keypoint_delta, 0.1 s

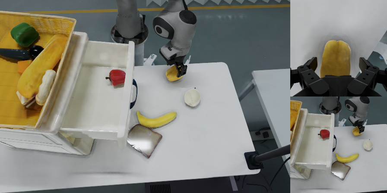R 155 807 592, -3 100 -2, -52 0 86, 85. Camera 865, 0 88 47, 100 -1 0

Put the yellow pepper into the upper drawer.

R508528498503500509511499503
